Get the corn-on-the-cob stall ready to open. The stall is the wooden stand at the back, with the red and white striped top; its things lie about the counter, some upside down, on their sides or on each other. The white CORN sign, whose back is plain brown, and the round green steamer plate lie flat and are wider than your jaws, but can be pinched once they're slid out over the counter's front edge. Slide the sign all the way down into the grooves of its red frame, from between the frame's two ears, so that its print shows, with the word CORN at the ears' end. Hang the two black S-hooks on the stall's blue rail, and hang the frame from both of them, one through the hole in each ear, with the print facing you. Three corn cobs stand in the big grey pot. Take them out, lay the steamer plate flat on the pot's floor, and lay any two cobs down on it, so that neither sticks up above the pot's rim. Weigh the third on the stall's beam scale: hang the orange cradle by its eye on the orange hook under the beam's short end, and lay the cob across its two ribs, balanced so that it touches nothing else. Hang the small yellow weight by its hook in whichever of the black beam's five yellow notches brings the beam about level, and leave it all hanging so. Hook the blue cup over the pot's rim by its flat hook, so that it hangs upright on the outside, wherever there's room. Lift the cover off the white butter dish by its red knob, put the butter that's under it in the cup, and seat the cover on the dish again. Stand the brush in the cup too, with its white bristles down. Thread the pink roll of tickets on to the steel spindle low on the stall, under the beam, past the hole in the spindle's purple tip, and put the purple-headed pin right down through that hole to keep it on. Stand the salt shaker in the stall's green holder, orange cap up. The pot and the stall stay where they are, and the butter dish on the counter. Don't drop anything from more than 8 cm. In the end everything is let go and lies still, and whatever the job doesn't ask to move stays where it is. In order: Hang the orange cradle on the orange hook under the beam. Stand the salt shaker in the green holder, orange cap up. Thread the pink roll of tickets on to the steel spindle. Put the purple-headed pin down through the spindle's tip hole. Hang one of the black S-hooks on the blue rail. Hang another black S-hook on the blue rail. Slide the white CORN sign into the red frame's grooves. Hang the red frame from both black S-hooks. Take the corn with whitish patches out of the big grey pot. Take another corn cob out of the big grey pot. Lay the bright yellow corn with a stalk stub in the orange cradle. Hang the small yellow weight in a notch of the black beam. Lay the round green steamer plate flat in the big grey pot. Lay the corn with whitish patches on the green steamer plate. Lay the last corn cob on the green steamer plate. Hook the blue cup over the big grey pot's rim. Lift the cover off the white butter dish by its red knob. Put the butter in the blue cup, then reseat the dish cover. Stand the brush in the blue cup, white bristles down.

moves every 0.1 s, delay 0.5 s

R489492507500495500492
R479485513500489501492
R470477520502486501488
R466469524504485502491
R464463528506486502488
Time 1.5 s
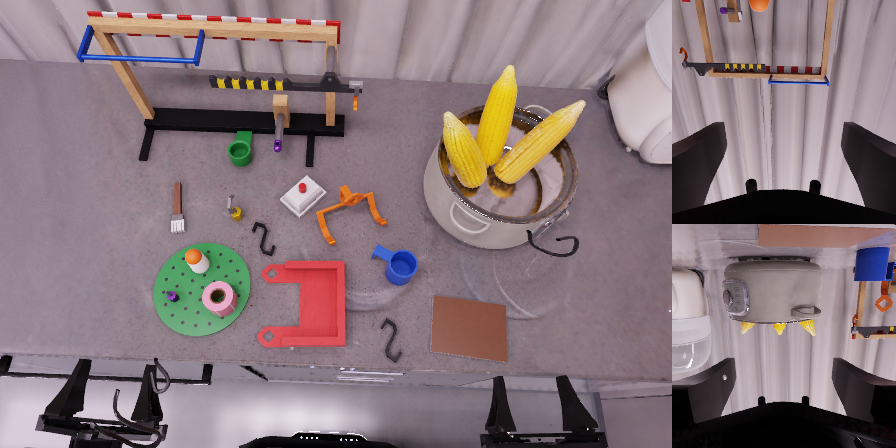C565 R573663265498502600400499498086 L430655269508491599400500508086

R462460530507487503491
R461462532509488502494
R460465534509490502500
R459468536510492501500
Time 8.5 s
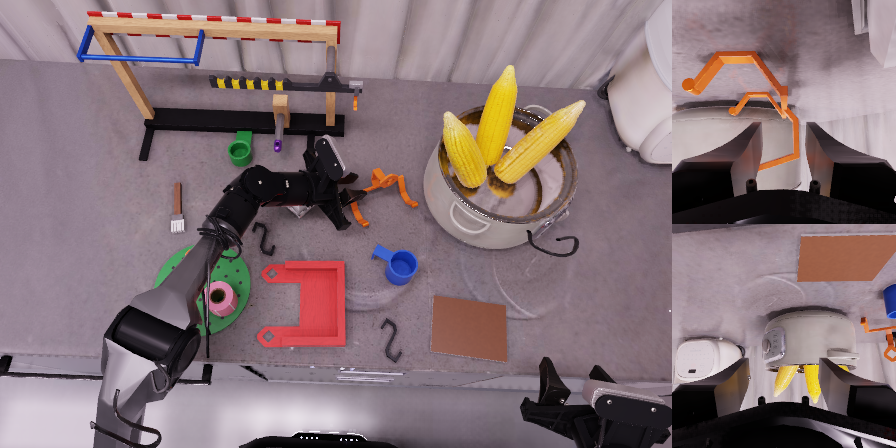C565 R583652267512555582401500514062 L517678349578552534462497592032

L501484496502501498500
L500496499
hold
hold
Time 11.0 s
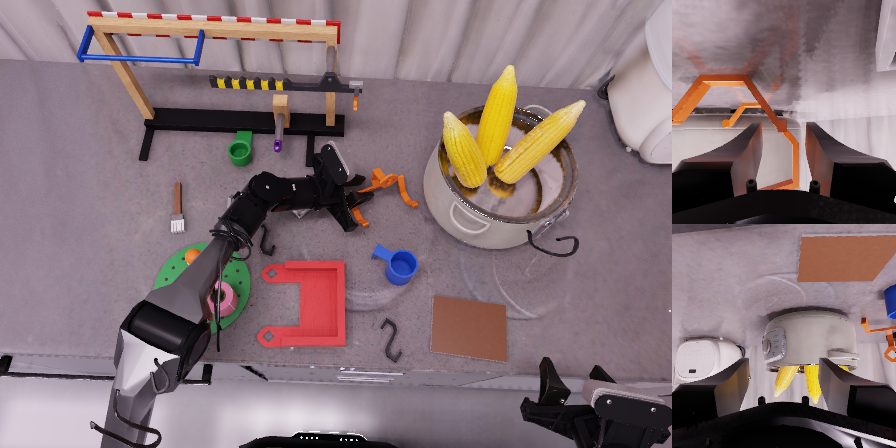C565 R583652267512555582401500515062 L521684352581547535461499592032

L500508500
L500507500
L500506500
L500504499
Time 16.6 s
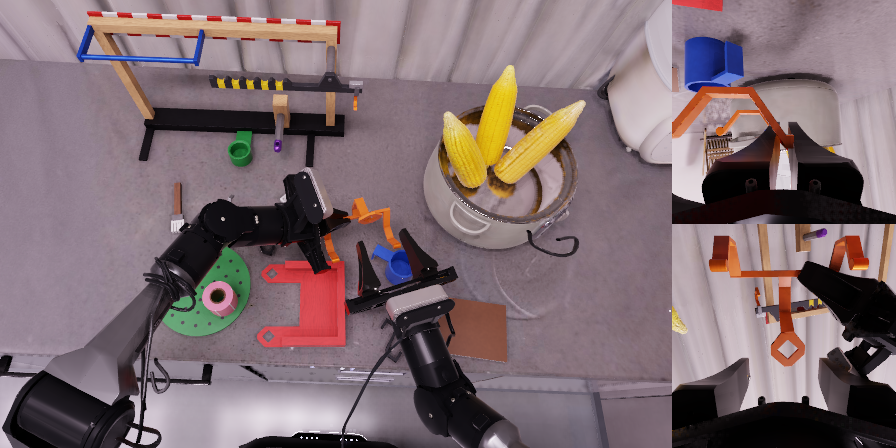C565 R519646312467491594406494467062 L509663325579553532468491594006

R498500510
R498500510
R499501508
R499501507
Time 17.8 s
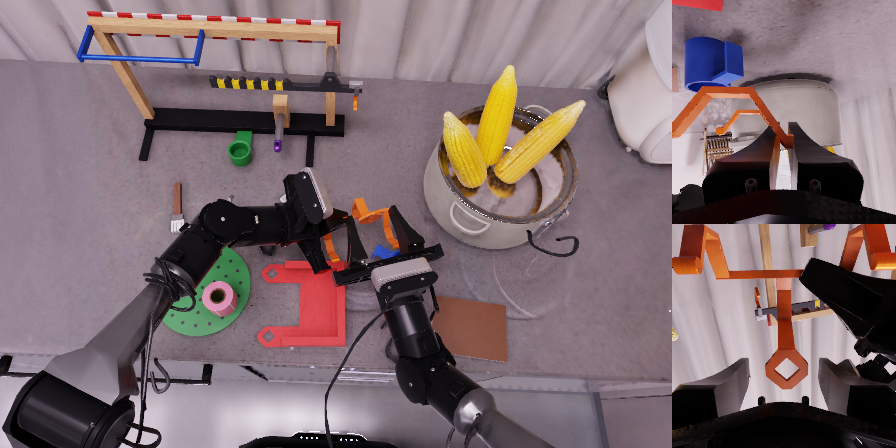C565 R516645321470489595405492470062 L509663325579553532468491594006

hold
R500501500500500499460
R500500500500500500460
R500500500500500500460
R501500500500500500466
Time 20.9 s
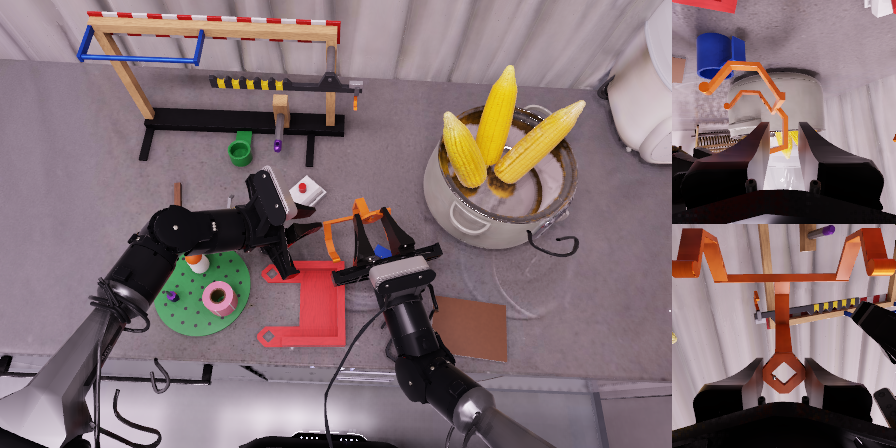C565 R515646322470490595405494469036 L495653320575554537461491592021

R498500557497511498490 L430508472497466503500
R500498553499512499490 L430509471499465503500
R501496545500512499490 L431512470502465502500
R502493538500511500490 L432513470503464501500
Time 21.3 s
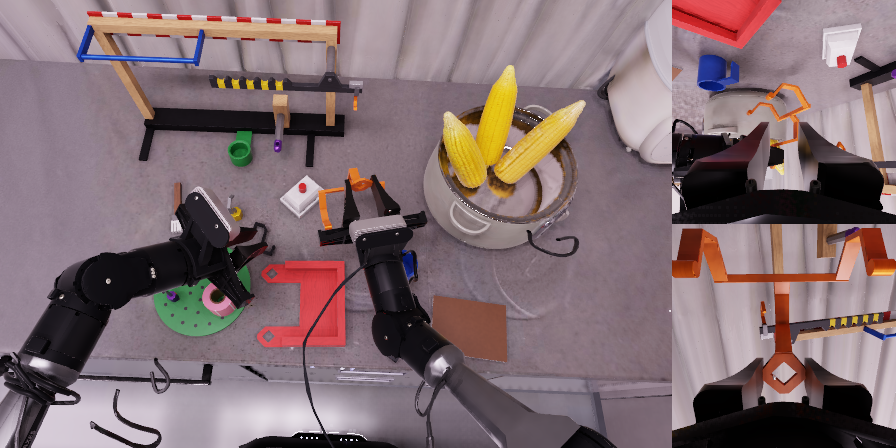C565 R512649342480496598402497480036 L472647307557563552435496576021

R502490530500507500490 L437513470505466501500
R502487525500504501490 L441512469506468501500
R501483514 L449512472507472501500
R499481505 L455512475506475501500
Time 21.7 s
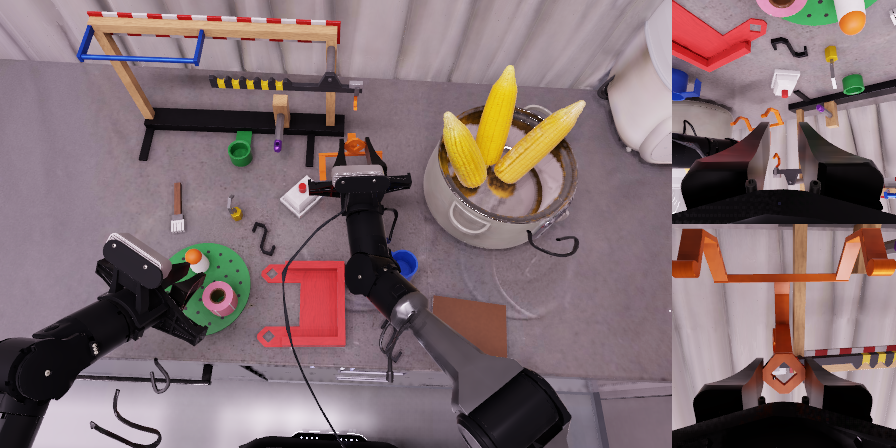C565 R511652359492499600400500492036 L453646296538565565415497552021

R497480499501497501490 L464512482504481502500
R496478498502497501490 L470512488503484503500
R496478498502496501490 L479509499501490504500
R496480498502497501490 L484508507499494505500
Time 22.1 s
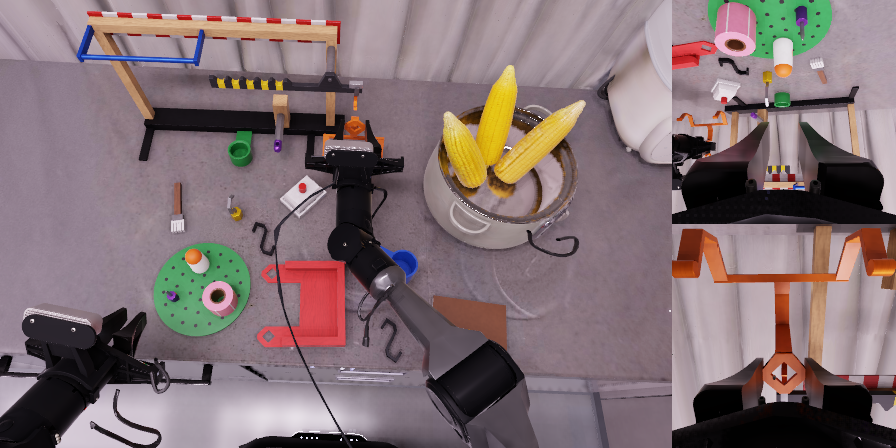C565 R512656370503500600400501503036 L435648282514561578402498519021

R498484498 L488506512498498506500
R500489499 L490506513498499506500
R500495499 L491505513499499506500
L491505513499499506500
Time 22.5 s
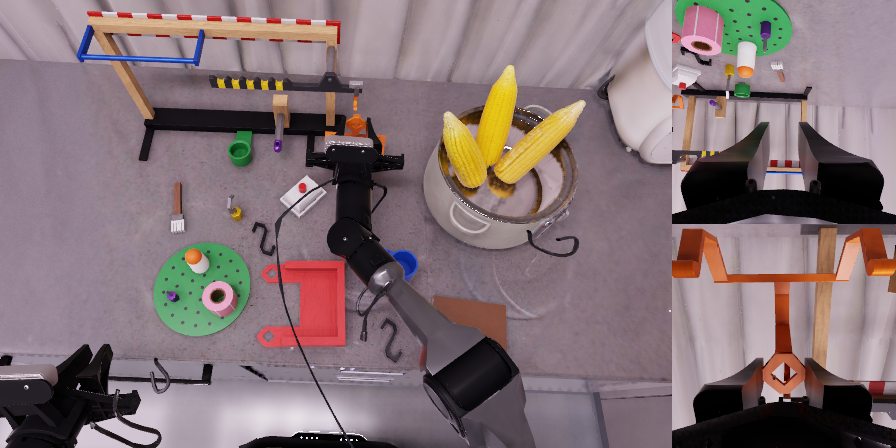C565 R512655371503501600400501503036 L424649272498555584400503495021

L492505512499499506500
L494503510499499504500
L497501506
L498500503
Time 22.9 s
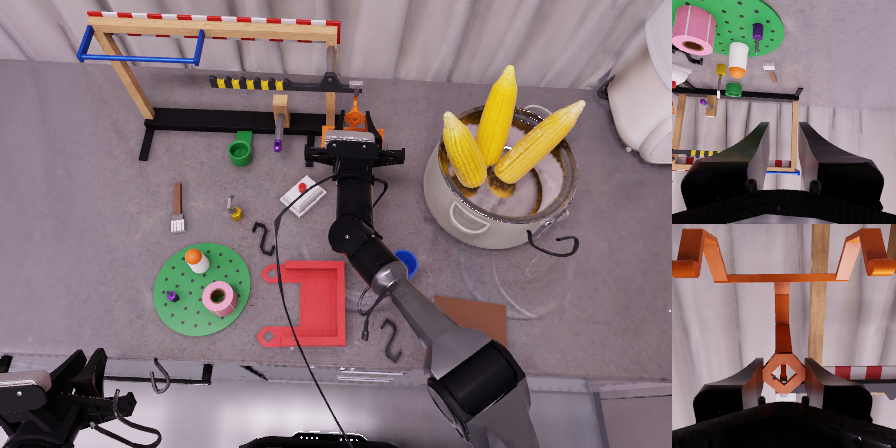C565 R511651371502499600400499502036 L424649272497555584400503495021

hold
hold
hold
hold
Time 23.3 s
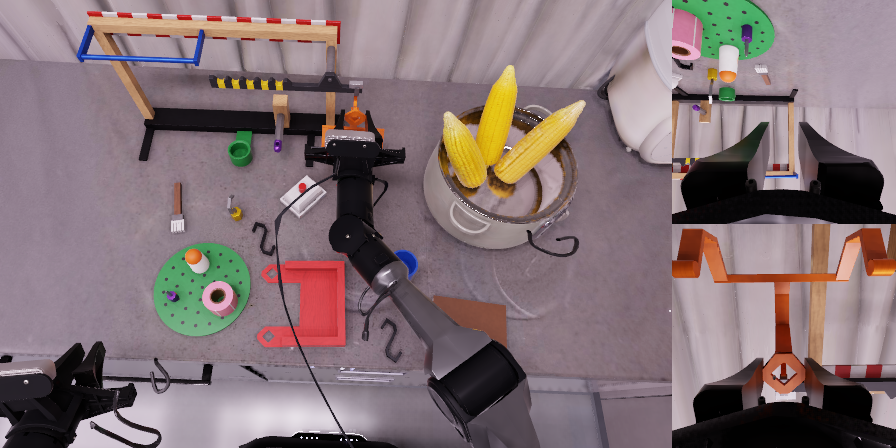C565 R511651371502499600400499502036 L422651275494556583400498494021

R500501503
R500501506
R500501507
R501503507
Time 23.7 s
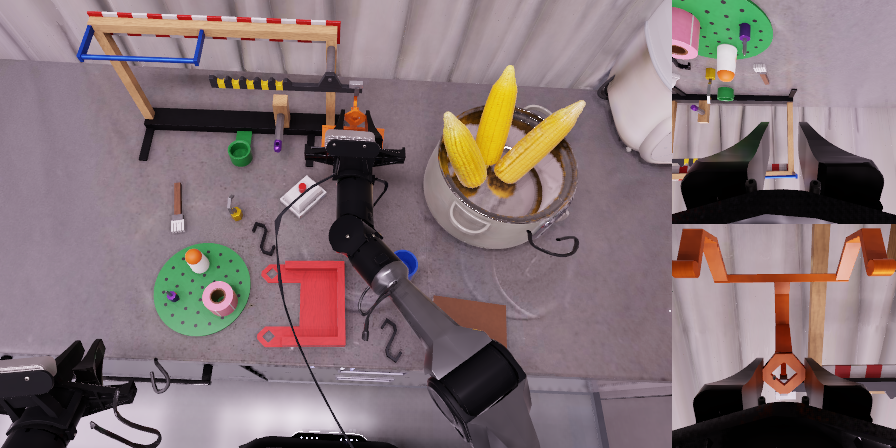C565 R511651371501499600400500501036 L422651275494555583400498494021

R501506506
R500506505
R500506503
R500505502
R500505502
R500505502
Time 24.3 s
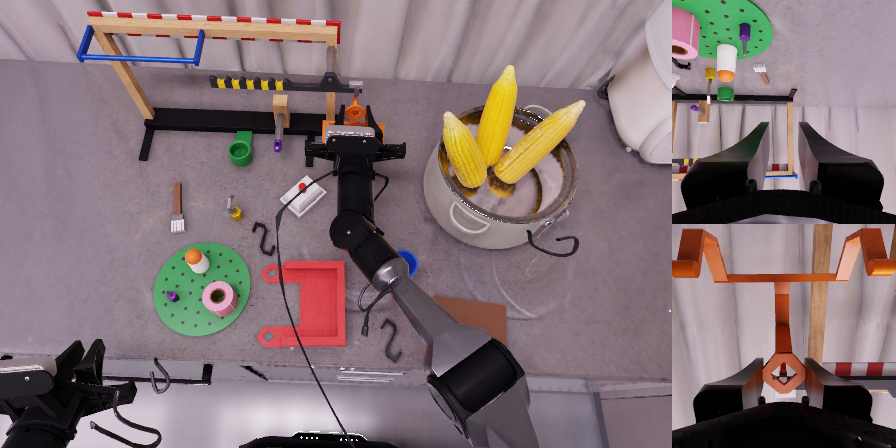C565 R511650372501498600400501501036 L422651275494555583400498494021

R500504501
R500503503
R500501506
R500501506
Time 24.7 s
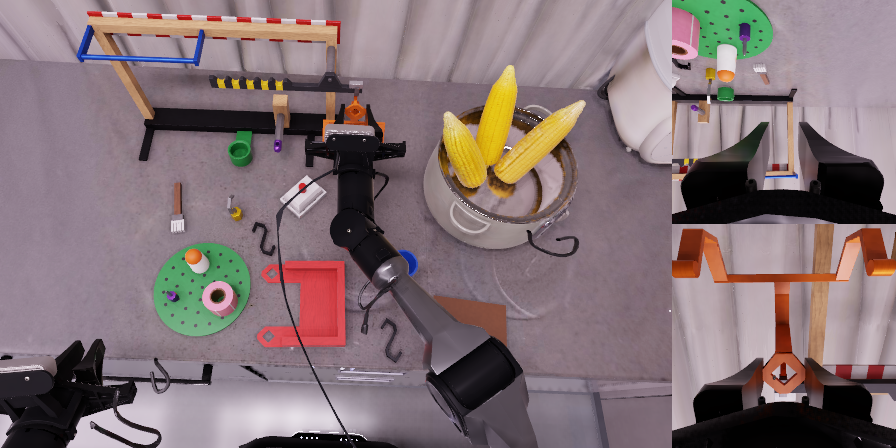C565 R511650373501498600400501501036 L422651275494555583400498494021

R500501506
R500502507
R500501505
R500502505
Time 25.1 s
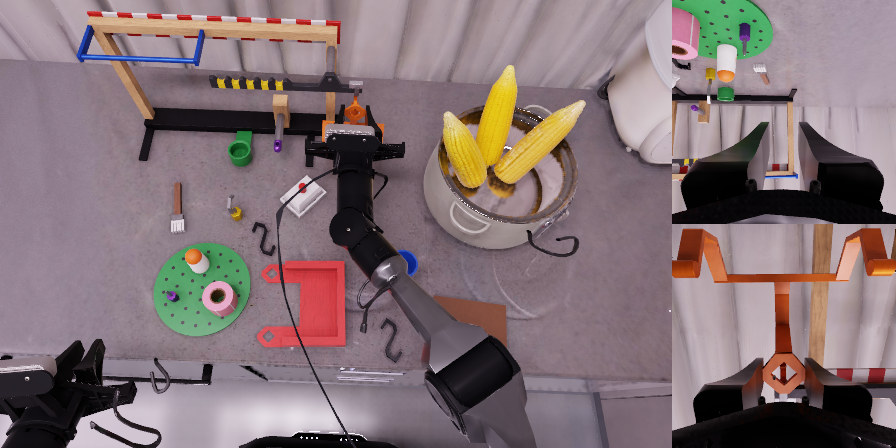C565 R511651374501499600400500501036 L422651275494555583400498494021

R499503506
R499502505
R499504504
R499505503
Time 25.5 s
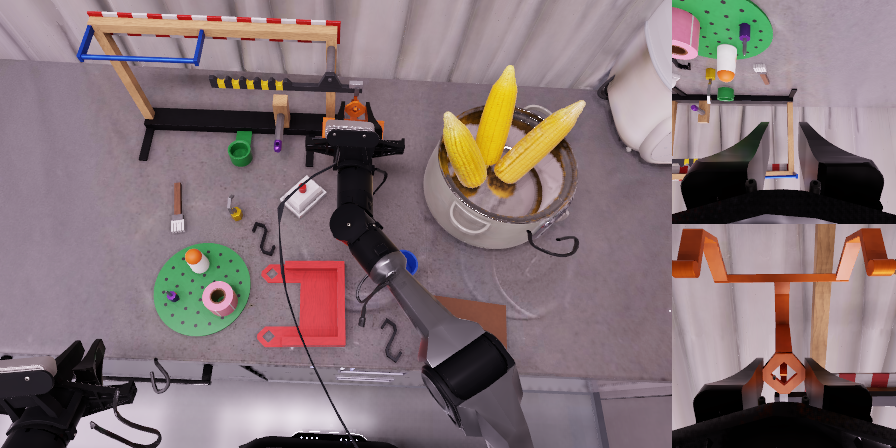C565 R512652376502499600400500502036 L422651275494555583400498494021

R499503502
R499503502
R499503502
R499502501
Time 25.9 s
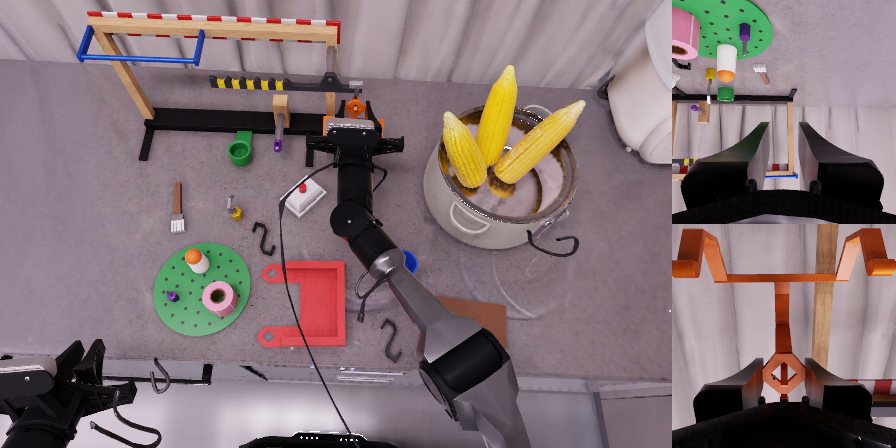C565 R512654378502499600400500502036 L422651275494555583400498494021

hold
hold
R499498500
hold
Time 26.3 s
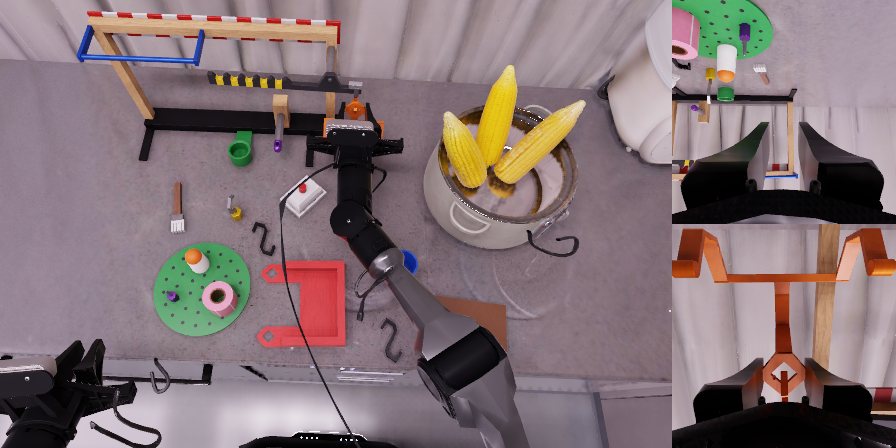C565 R512656378502500600400500502036 L422651275494555583400498494021

hold
R500499500501499500520 L498506514495495498510
R500499500501499500520 L495511527490490495510
R500500500500500500516 L495514540488485495515
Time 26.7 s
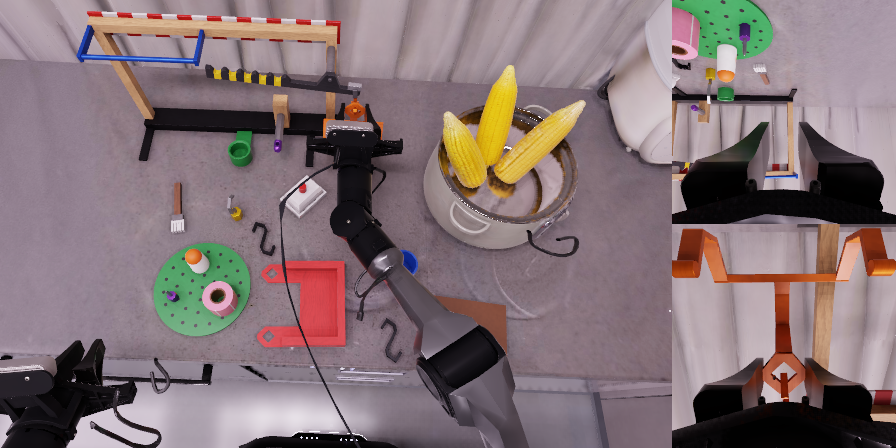C565 R512656379502500600400500502036 L422651275494555583400498494021

L496513546489482497511
R500495493 L503512550494481500515
R500490487 L506512551497481503511
R500483481 L514512551502484505511
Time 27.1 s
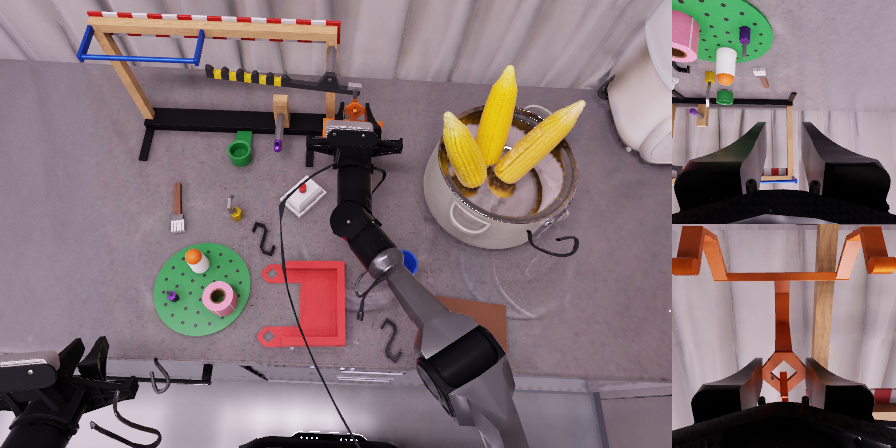C565 R512656379501498600400500501053 L422653279491561579401499490030

R499478478 L520510549505487505507
R501478477 L522507541508491505500
R504481477 L521503535509493504500
R515486471499503500500 L516498525509495504500
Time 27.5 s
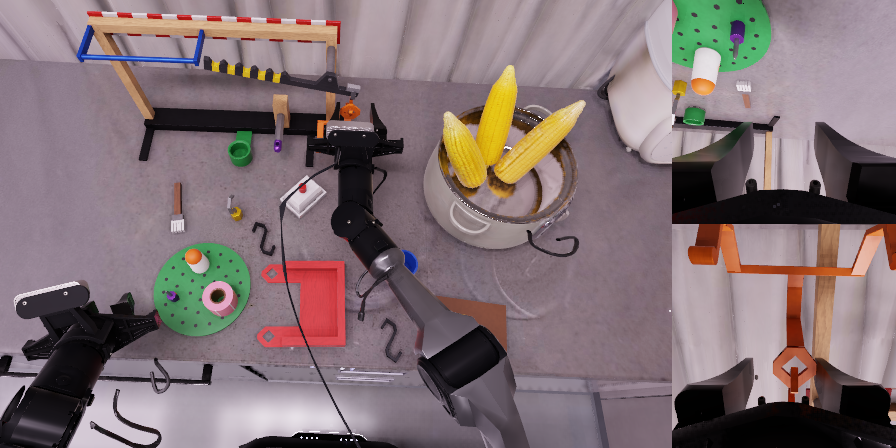C565 R512656378501499600400501501054 L423659294481570569403499474048

R525489465498504499500 L511494518508496504500
R534492459499505499500 L501489508507497504500
R538494455499505499500 L493485501505497505500
R540499452500505498500 L488482497505496505500
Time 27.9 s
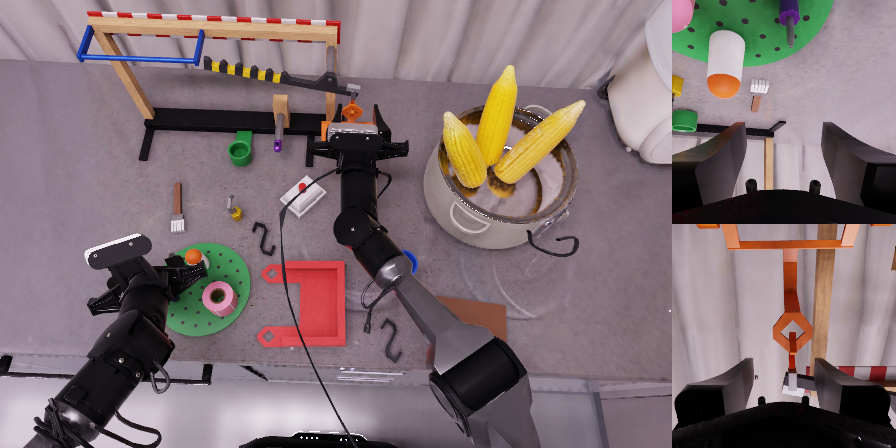C565 R512648371500500600400501500054 L434669313471568567407497463056

R541503450500505498500 L487481496504496505500
R542508448500504497500 L487481495504496505500
R543512447499504497500 L487481495504497505500
R543517446499504497500 L487483495504497505500
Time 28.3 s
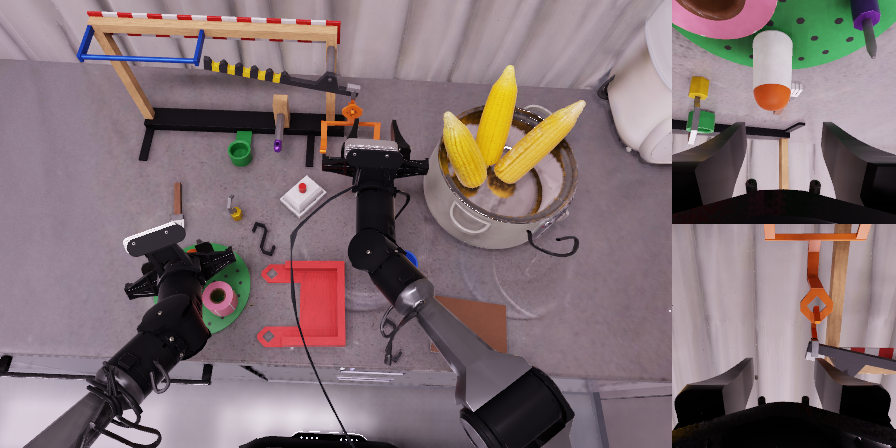C565 R521645360504503600400502504054 L440672318471566569407499463056

R544521447499504497500 L488487495503496504500
R545524448499503498500 L492493496501497502500
R546526450498502498500 L495498497
R549523461493500502500 L498500498
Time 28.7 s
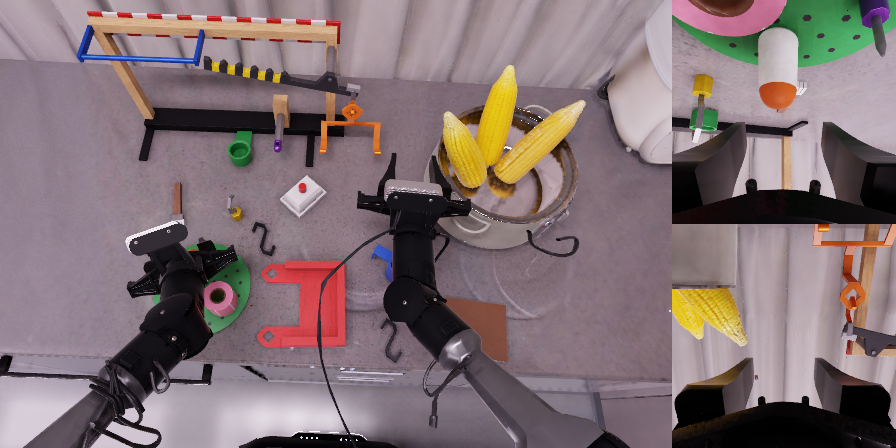C565 R535643341507504600400503507054 L441671318471565570407499464056

R552519470489498505500
R545517477485496506500
R537518481482495505500
R531519480480496502500
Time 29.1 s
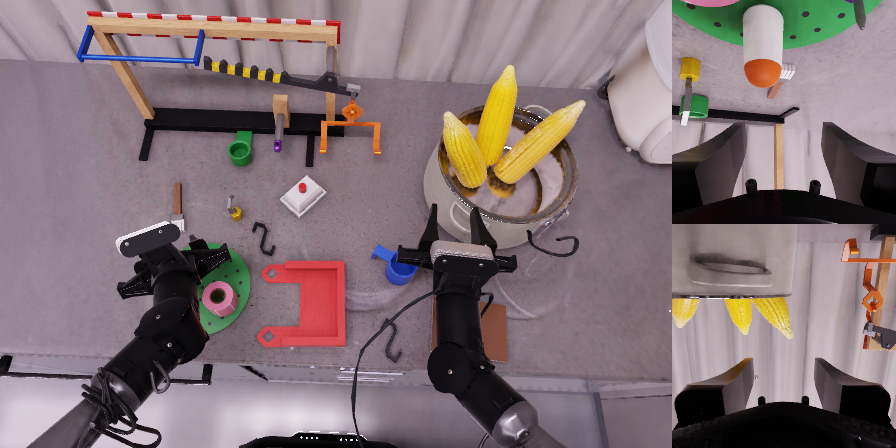C565 R551646318509505599400503509054 L438667318468562572408497461056

R529520477479497502500
R528521471478500501500
R528522466478501501500
R525525459477504501500
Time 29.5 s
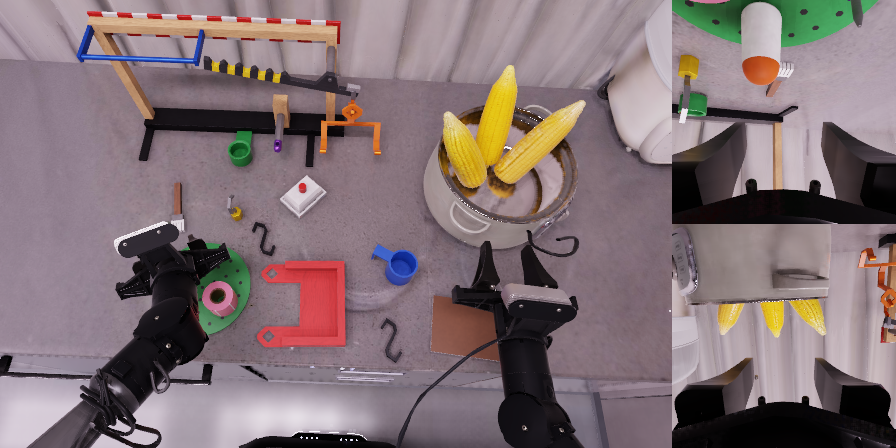C565 R566645307505512599400495506054 L438667317467562572408497461056

R522526454477506502500
R516524457479507504500
R511522462481507504500
R506518474485506506500
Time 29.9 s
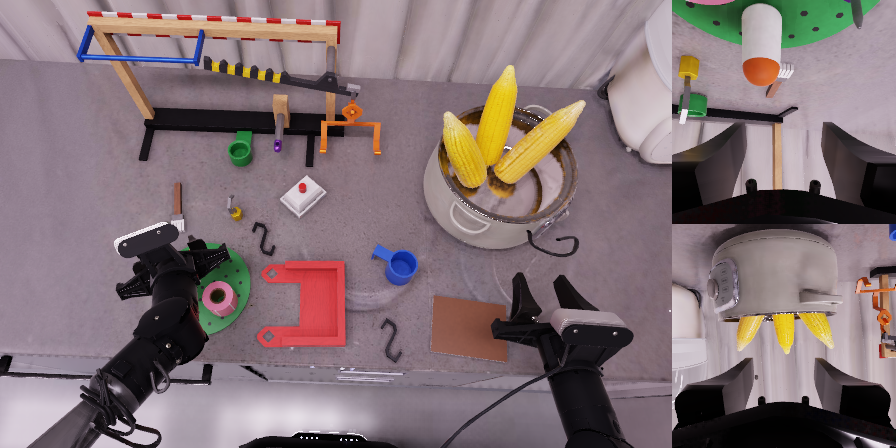C565 R575646294501529596400495502054 L438667317468562572408497461056

R504517484488505507500
R501513498492503508500
R499510508495501509500
R499507514496500509500
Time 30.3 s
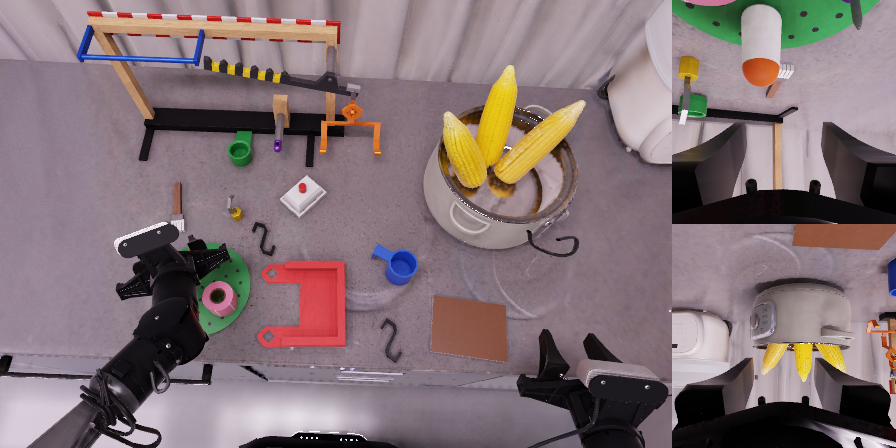C565 R583650272510548587401504510054 L438667317467562572408497461056

R499507515497500509500
R499507516497500509500
R499507516497500509500
R499507515497500509500
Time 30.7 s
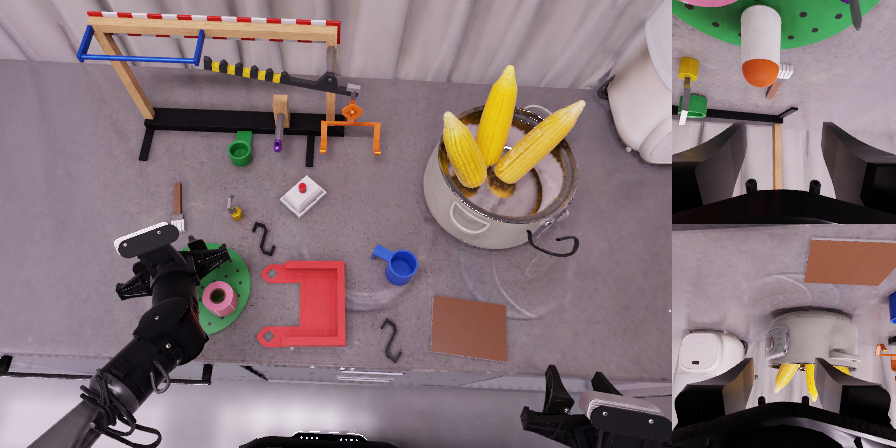C565 R583652264515554583401506514054 L438667317467562571408497461056

R500506513498500507500
R500505509498500505500
R501503505
R501502502
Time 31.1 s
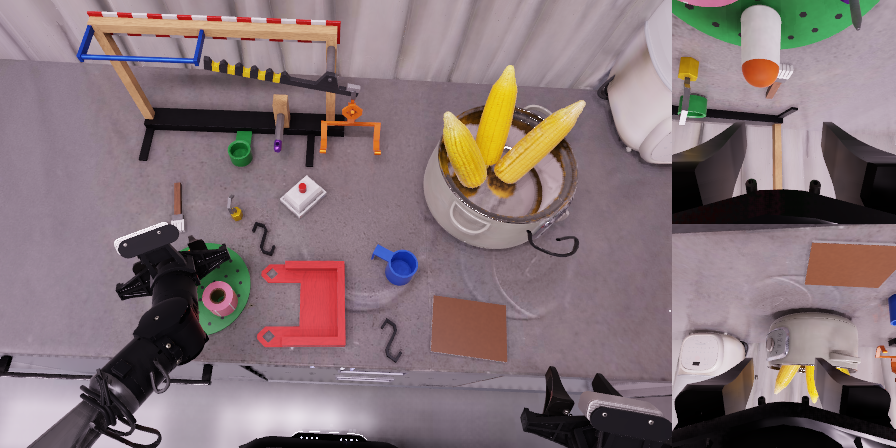C565 R584652265515555582401505514054 L438667317467562571408497461056

hold
hold
hold
hold
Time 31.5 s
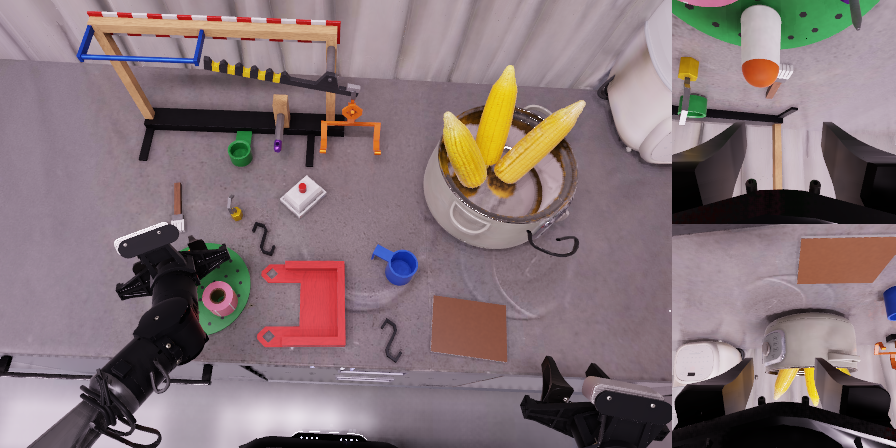C565 R583653268511557582401499514054 L438667317467562571408497461056

L507511502
L513520503500502499500
L516524504
L513525505
L509522505
L505520505
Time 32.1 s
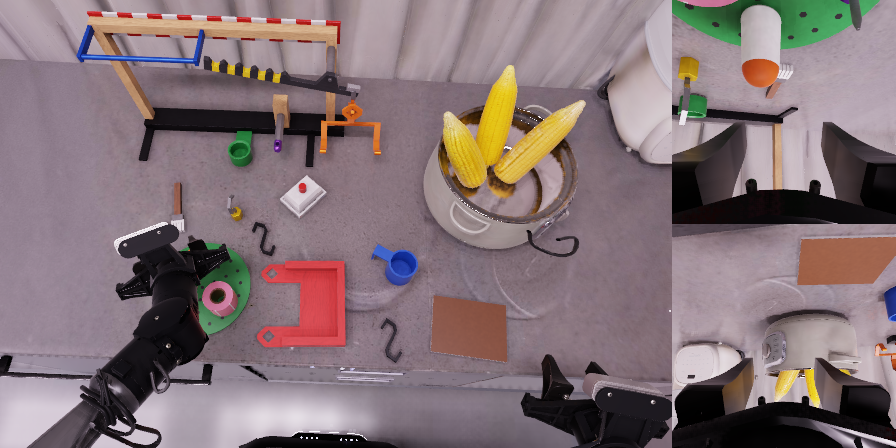C565 R583654268511557581401499514054 L438667317467562571408497461056

L504517504
L503513503
L502511502
L501511502
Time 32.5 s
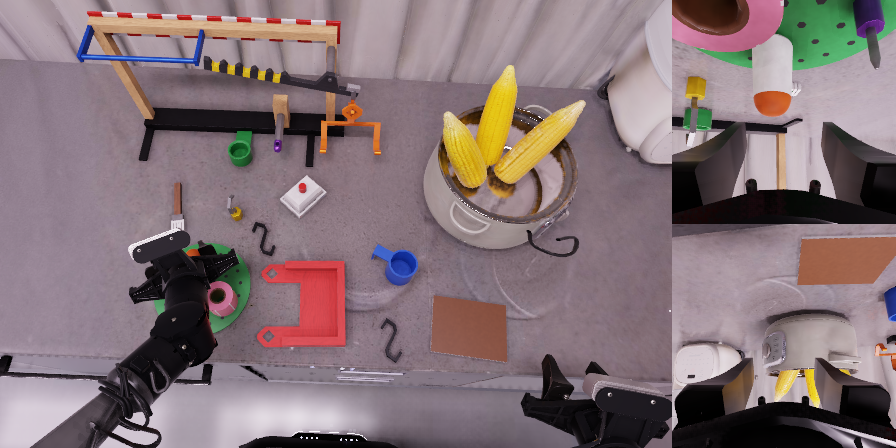C565 R583654268511557581401499514054 L441675318468562572408498461056

L500512502
L500510502
L499509501
L499508501
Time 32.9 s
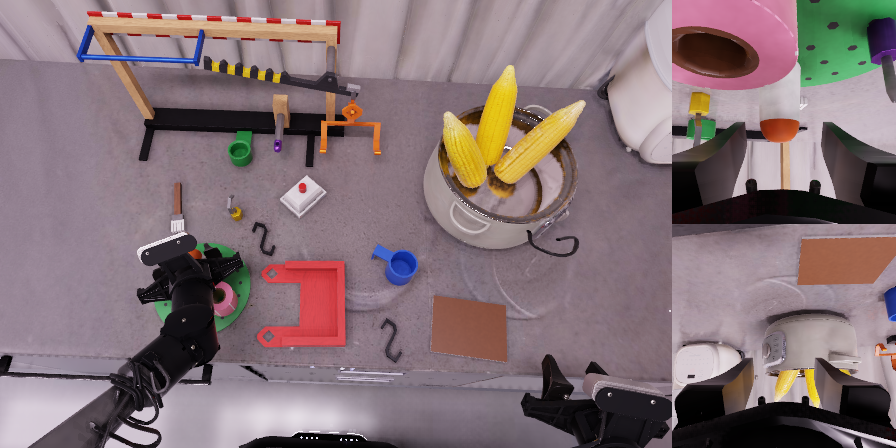C565 R583654268511557581401499514054 L442678318469562572407498462056

L499506501
L499504500
L498503500
L498503500
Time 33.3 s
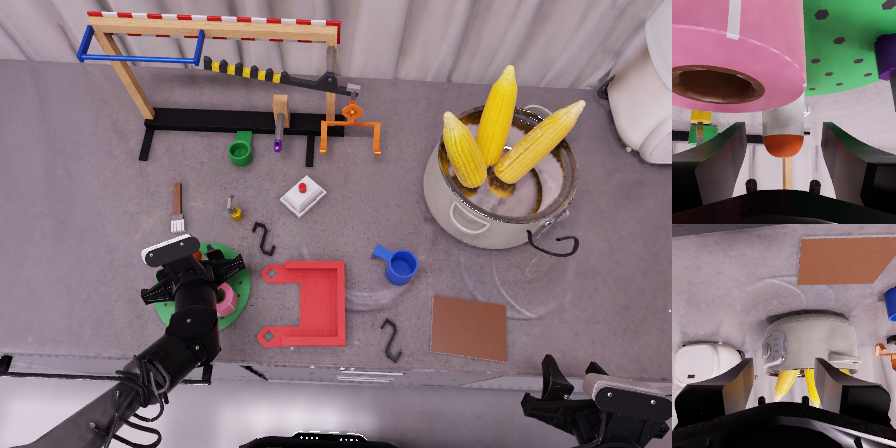C565 R583654268511557581401499514054 L442681319470562572407498463056

L498503500
L498503500
L499502500
hold
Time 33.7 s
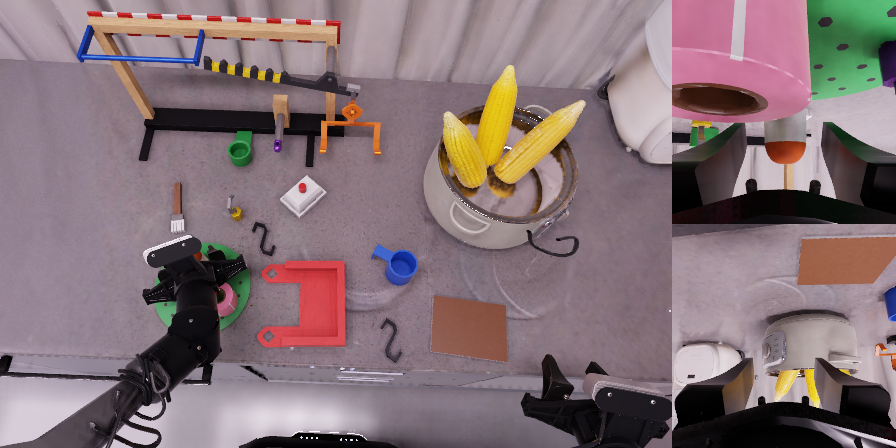C565 R583654268511557581401499514054 L442682319470562572407498463056

L499500500499500501460
L498500500500500501460
L499499500500500501460
L499499500500499500471
L499499500500499500471
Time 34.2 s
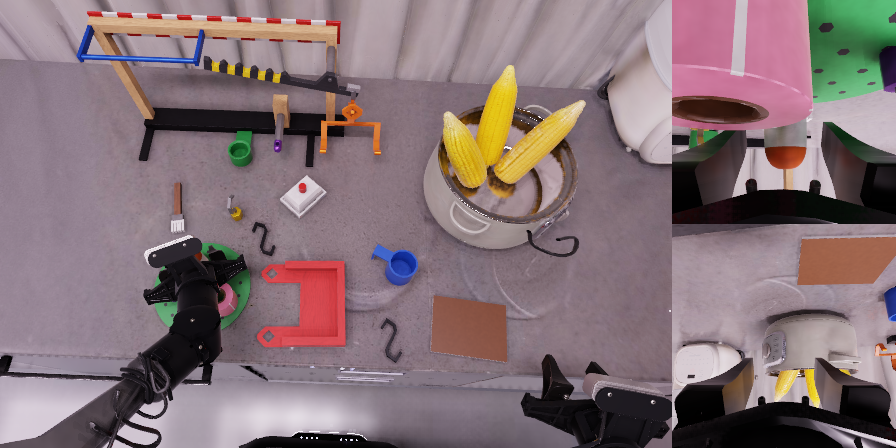C565 R583654268511557581401499514054 L442683319470562572407498463056

L499499500500499500471
hold
hold
hold
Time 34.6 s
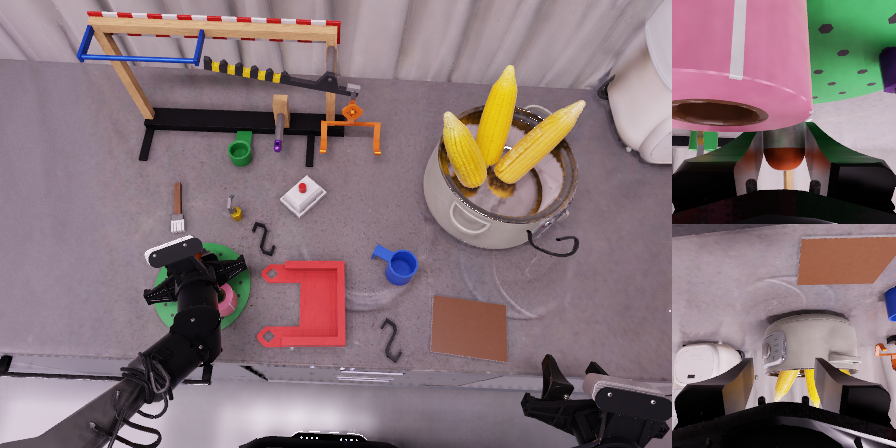C565 R583654268511557581401499514054 L442683319470562572407498463030

hold
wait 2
L500495500
L500490500
L500483500
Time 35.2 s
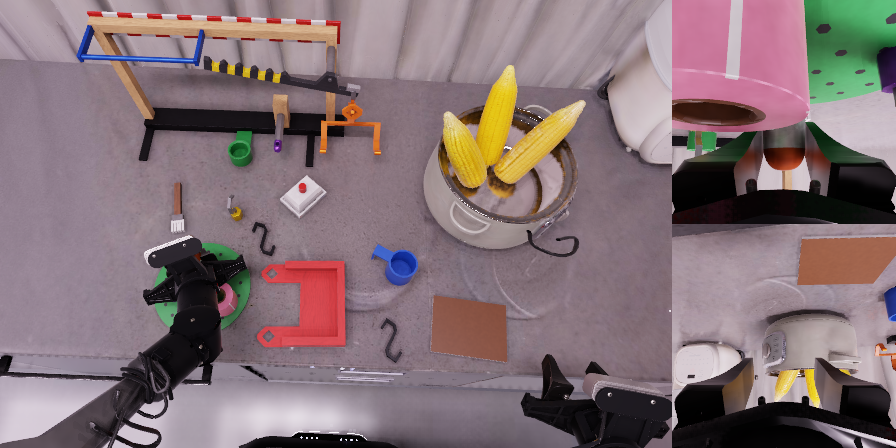C565 R583654268511557581401499514054 L442683319469562572407498462030

L501476500
L502473503
L503474506501501499490
L504475518501503498490
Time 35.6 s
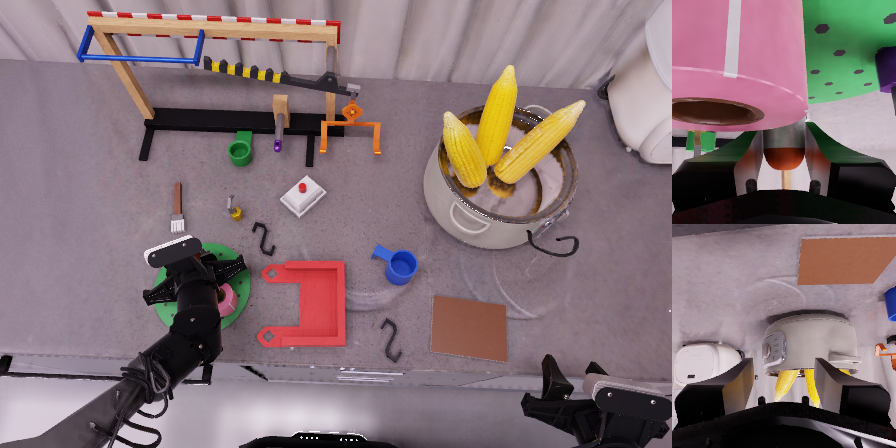C565 R583654268511557581401499514054 L442683319469563571407497462030

L506474528500504497490
L506473541500506496490
L507476550500508496490
L507476555501510496490
